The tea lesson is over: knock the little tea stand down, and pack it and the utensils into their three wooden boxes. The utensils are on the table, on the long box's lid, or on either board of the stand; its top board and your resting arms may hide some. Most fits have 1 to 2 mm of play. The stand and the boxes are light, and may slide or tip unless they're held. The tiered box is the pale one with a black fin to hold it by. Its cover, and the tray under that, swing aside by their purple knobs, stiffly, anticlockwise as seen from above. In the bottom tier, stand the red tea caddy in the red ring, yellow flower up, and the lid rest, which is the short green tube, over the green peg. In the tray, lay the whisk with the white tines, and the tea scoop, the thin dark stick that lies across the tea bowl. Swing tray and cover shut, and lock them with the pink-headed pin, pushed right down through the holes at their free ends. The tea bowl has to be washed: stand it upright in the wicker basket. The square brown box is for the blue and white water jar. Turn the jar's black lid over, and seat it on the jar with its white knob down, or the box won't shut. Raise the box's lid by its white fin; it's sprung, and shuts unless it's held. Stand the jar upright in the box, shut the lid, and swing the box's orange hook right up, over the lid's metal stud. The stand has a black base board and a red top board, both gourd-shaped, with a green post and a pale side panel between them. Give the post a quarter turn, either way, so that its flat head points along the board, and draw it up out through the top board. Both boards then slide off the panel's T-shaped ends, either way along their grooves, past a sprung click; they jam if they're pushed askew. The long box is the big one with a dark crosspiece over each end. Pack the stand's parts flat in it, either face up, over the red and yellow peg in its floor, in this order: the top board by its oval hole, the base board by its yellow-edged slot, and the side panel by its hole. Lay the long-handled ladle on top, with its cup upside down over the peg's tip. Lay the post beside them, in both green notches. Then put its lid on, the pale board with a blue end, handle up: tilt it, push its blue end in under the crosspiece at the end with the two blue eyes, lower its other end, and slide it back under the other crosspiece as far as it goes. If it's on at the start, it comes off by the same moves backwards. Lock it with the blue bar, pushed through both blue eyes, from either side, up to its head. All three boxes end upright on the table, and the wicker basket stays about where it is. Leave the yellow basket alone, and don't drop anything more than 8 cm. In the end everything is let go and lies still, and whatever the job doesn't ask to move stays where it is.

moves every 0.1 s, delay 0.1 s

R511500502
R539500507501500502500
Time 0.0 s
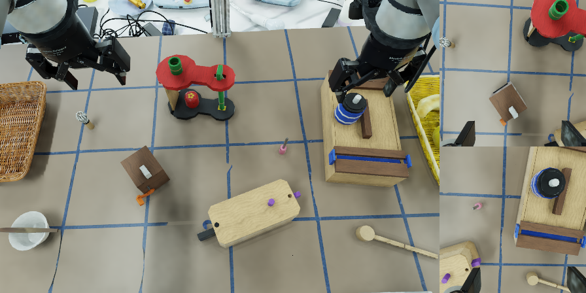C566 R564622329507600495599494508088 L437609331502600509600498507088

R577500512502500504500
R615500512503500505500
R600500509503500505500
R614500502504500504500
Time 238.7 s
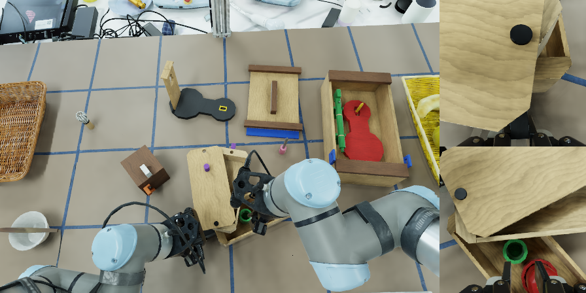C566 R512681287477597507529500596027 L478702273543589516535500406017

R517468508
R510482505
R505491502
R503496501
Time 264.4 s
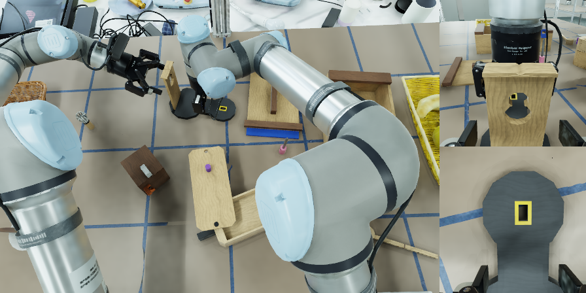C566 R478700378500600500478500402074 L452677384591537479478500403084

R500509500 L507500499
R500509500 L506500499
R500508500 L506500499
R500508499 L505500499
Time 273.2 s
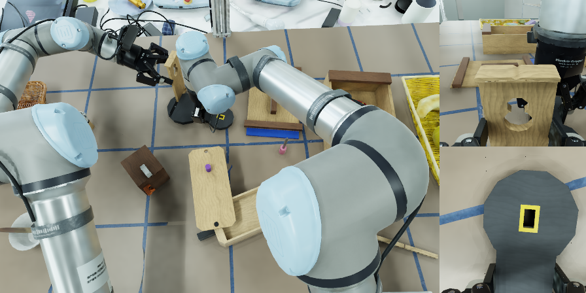C566 R477704371500600501477501403058 L457678392590537478477499403064

hold
hold
hold
hold
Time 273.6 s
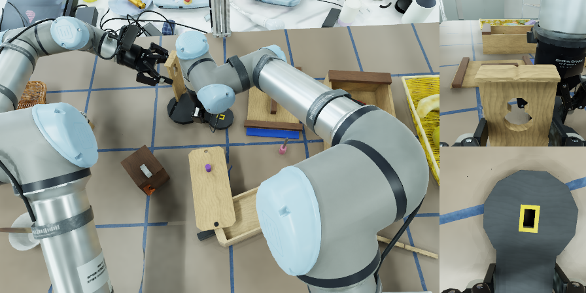C566 R477704371500600501477501403058 L457677392590537478477498403064

hold
R500500501
R501500502
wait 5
R499500498 L500500501
R498500496 L500499502
R498500495 L501499503501500500490
R498500494 L501499503
R497499492 L501499504
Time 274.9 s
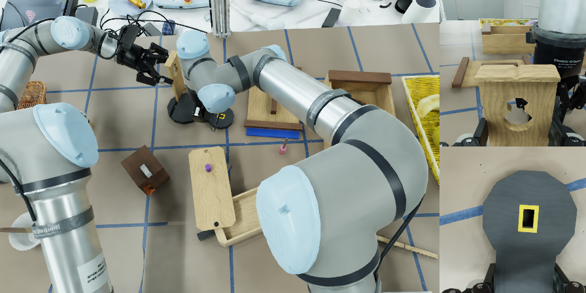C566 R477704372500600501477501403058 L457678392590537478477498403064

R497499492 L500499504
R496499491 L500498505
R496500491 L500498505
R497499493 L500499504
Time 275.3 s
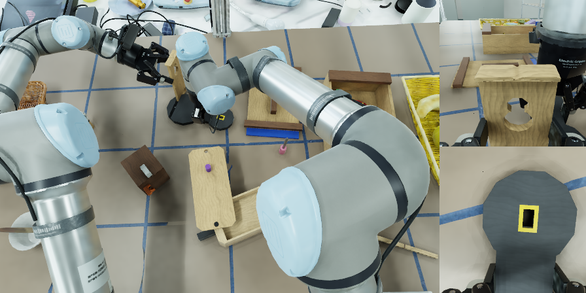C566 R477704370500600501477501403058 L458677393590537478477499403064

R497500492 L500499504501499500490
R497500492 L500498504
R497500491 L500498505
R497500492 L500498505
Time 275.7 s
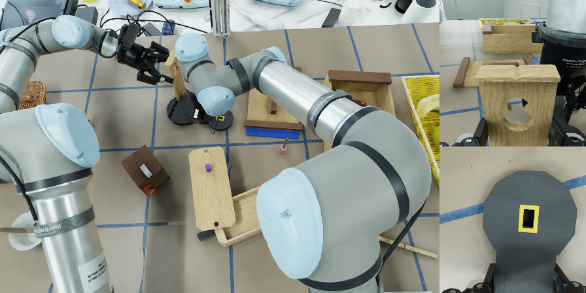C566 R477704370500600502477502403058 L458678393590537478477499403064

R497500492 L500498504
R497500492 L501498505
R497500491 L501498505
R497500492 L501498505
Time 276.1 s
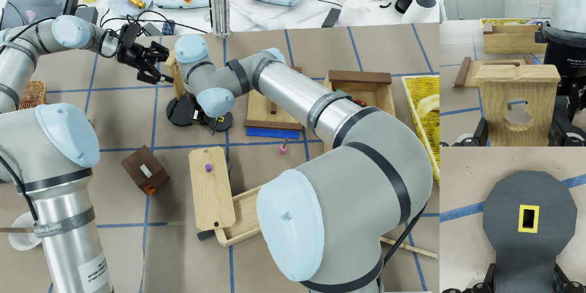C566 R476704369500600502477502403058 L458677394590537478477499403064

R497500493 L500498504
R498500495 L500498503
R498500495 L500498502
R498500497
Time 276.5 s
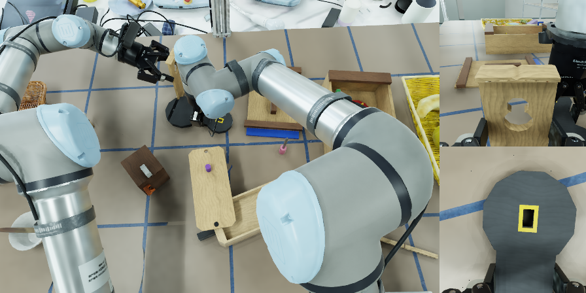C566 R476704368500600501477501403058 L458677394590537479477499403064

R499500497
R499500497
R499500497
R499500497
R499500497
R499500497
R499500497
R499500498
hold
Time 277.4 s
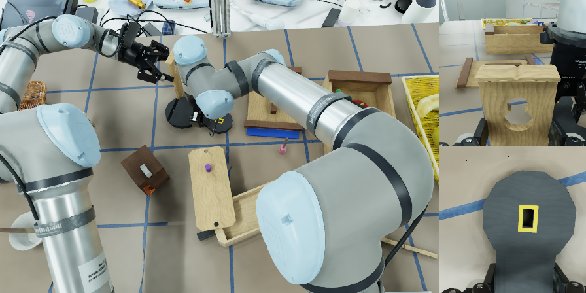C566 R476704367500600501477501403058 L458677394590537479477499403064

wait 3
R499500497
R498500495
R498500493
R497500493
R497500493
R497500494
R498499495
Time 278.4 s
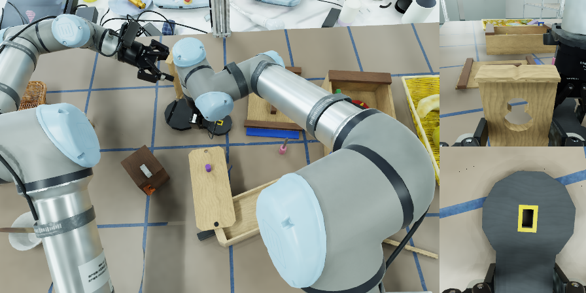C566 R475704365500600501477501403058 L458677395591537479478500403064

R498498496
R498498496
R498498497
R498498497
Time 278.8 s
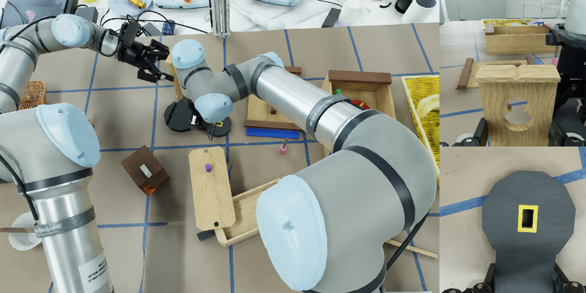C566 R475704364500600501477501403057 L458677395590537479477500403064

R498498497
R498498497
R498498496
R498498496
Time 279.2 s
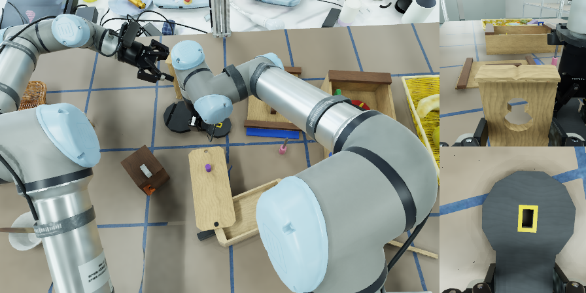C566 R475704363500600501477501403057 L458677395590537479477500403064

R498498496
R498498497
R498498498
R499498499
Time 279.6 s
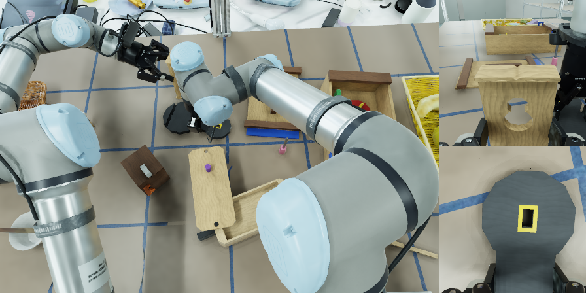C566 R474704362500600501477501403057 L458677395590537479477500403064

R499498499
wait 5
R500489501
R500480500
R516463499500491500490
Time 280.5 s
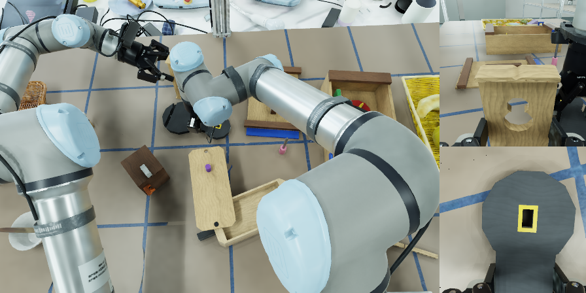C566 R474703362500600501477501403057 L458677395590537479477500403064

R532448498500483500490
R547438497500475500490
R558433495500470500490
R547448496500476500490
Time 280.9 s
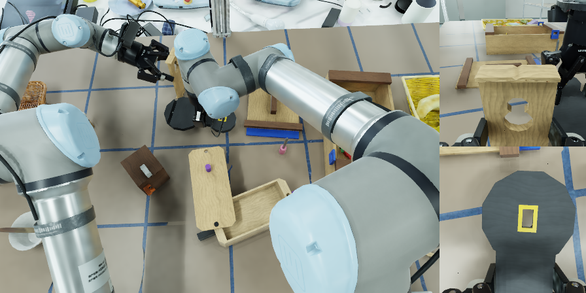C566 R480692362500600501489501401057 L458677395590537479477500403064

R550446495500475500490
R552445495500474500490
R557439495501471500490
R562433494501468500490
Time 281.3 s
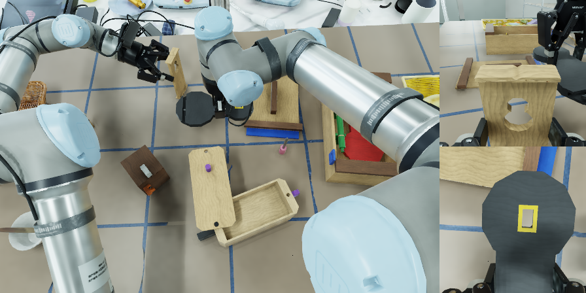C566 R492678361500600501511501401057 L458677395590537479477500403064

R549448495501475500490
R550446495501474500490
R552445495500474499490
R557439495500471499490
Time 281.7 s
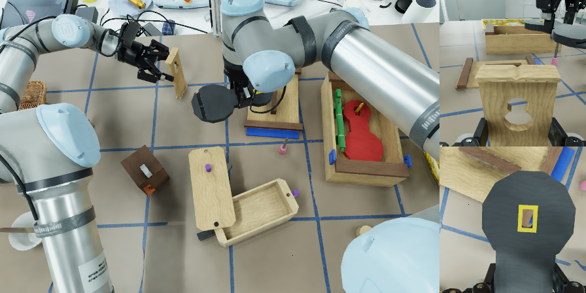C566 R505663360499600502534502406057 L458677395590537479477500403064

R562434495500469499490
R549448496500475500490
R550446496501474500490
R552443496501473500490
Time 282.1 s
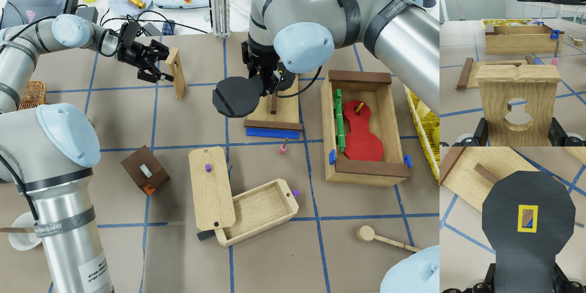C566 R519649359499600502555502416057 L458677395590537479477500403064

R557437495501471500490
R562432495501468500490
R549447496501475500490
R550445496501475500490
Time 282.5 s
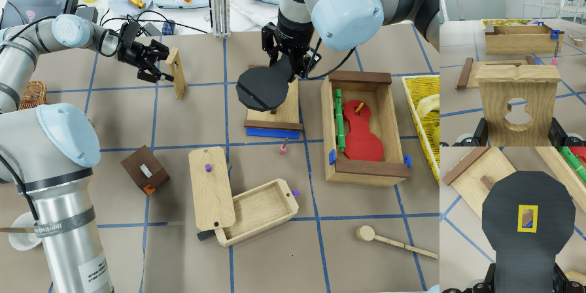C566 R532635358499600503573503432057 L458677395590537479477500403064

R551443495501474500490
R541455497501479500490
R530467498500485500490
R518481499500491500490
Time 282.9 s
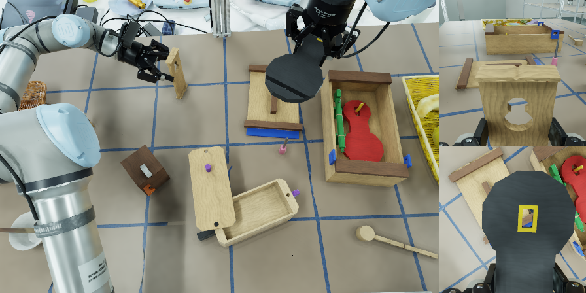C566 R543622357498600503585503448057 L458677395590537479477500403064

R509490499500496500490
R505495500
R502498500
R501499501
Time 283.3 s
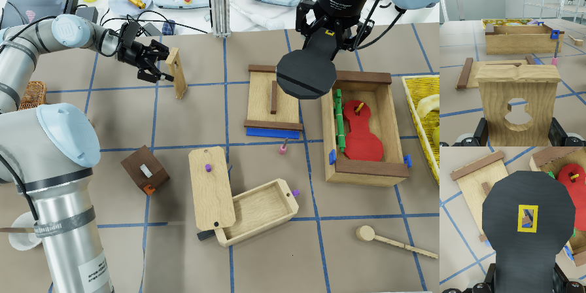C566 R546619356498600503588503452057 L458677395590537479477500403064

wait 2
R504503502500499500490
R515515506500496500490
R530533512500492500490
R548554516500487500490
R565574517500483500490
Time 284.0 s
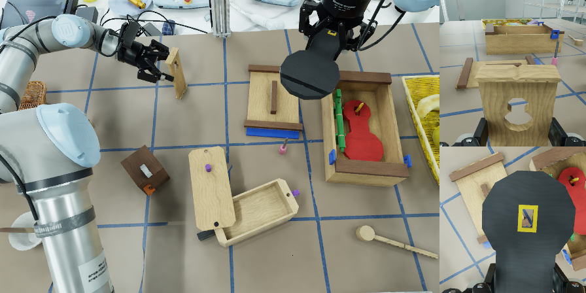C566 R549621358498600503589504455057 L458677395590537479477500403064

R580591514500480500490
R591602508500477500490
R573582503499482500490
R575584496499481499490
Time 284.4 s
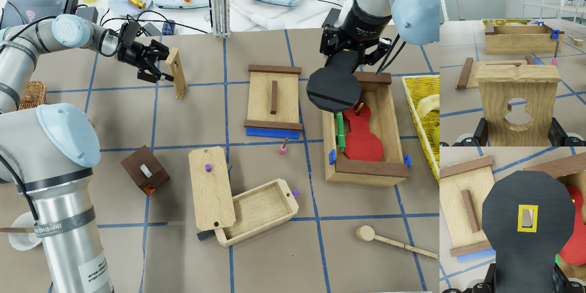C566 R566641362497600503595504470057 L458677395590537479477500403064

R575584488500480499490
R577586482500480500490
R574583477500480500490
R563572475500482500490
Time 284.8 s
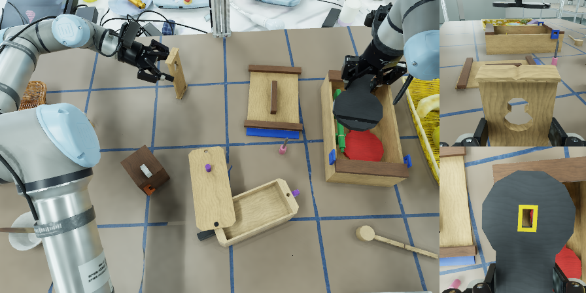C566 R585661360497600503599503485057 L458677395590537479477500403064

R547555478500486500490
R531537484500491500490
R518522490500495500490
R509512494
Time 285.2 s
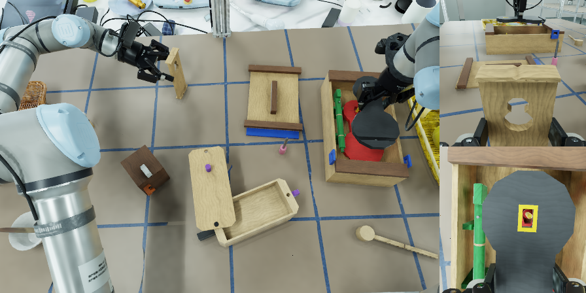C566 R597675355497600503600503498057 L458677395590537479477500403064

R504507497
R502504498
R501503499
R501503499
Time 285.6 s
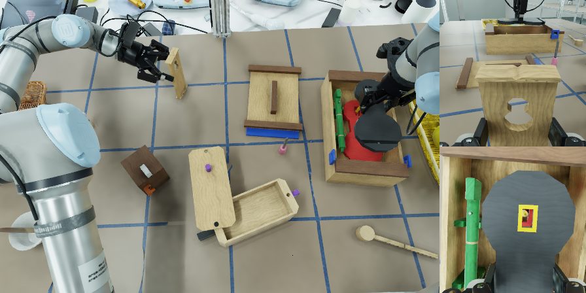C566 R599677354497600503600503499057 L458677395590537479477500403064

R501503499
R500502499
R500502499
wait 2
R500505500
R500509500499500499490
R500513500
R500513500
R500514499
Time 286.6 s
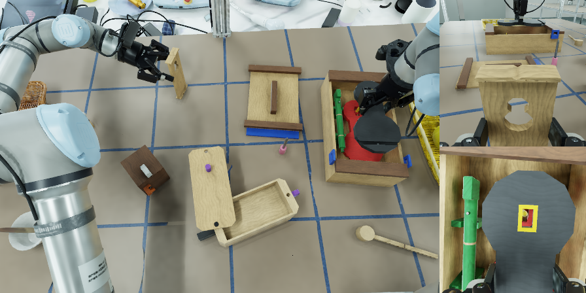C566 R599678354497600503600503499057 L458677395590537479477500403064

R500515499
R500516499
R500516500
R500517500
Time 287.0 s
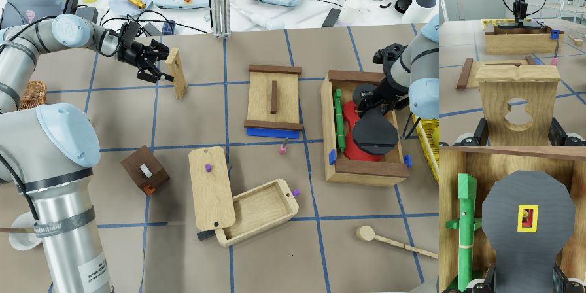C566 R599682354498600502600502499057 L458677395590537479477500403064

R500517500
R500517500
R500517500
R500517500
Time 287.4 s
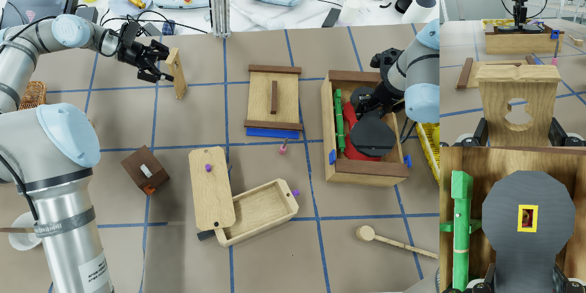C566 R599686354498600502600502499057 L458677395590537479477500403064

R500516499
R500515499
R500515499
R500515500
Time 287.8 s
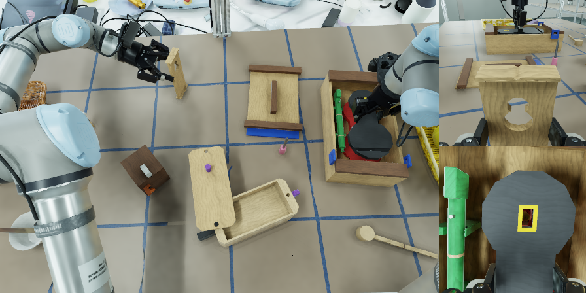C566 R599689354498600502600502499057 L458677395590537479477500403064

R500514500
R500513500
R500512500
R500511499
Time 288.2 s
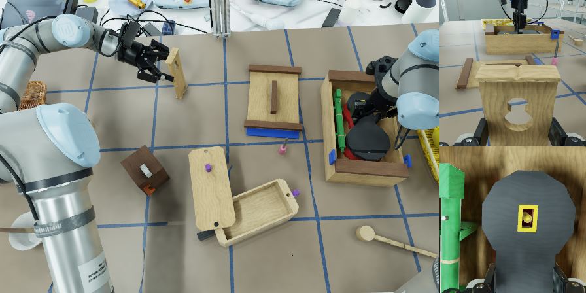C566 R599692354498600502600502499057 L458677395590537479477500403064

R500510499
R500509499
R500508500
R500508500
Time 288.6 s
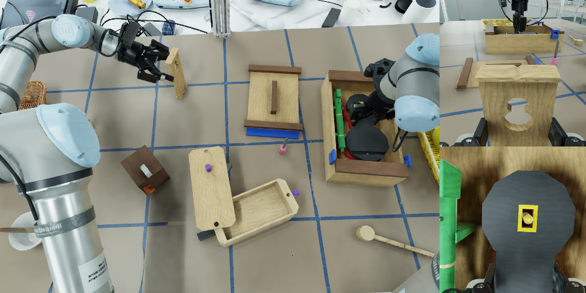C566 R599695354498600502600502499057 L458677395590537479477500403064

R500507500
R500507500
R500506499
R499506499
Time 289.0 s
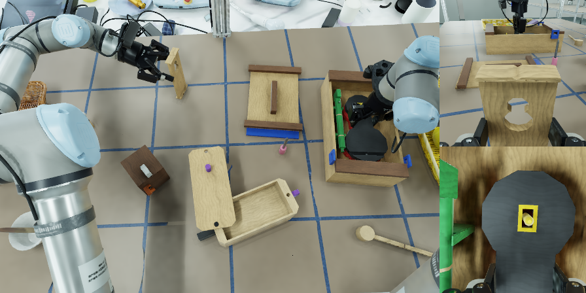C566 R599696355498600502600502499057 L458677395590537479477500403064

R499505499
R500505499
R500505500
R500505500
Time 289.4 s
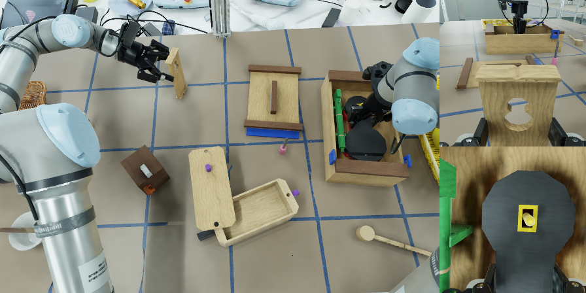C566 R599697354498600502600502499057 L458677395590537479477500403064

R500505500
R500505500
R500505499
R500505499
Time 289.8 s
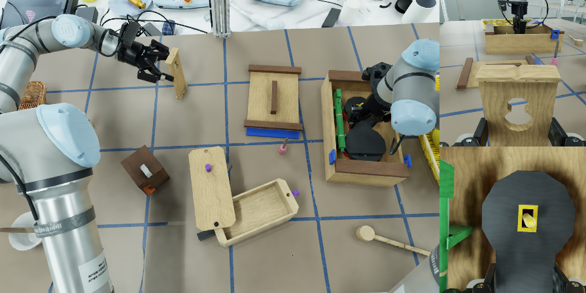C566 R599698355498600502600502499057 L458677395590537479477500403064

R500504499
R500503499
hold
hold
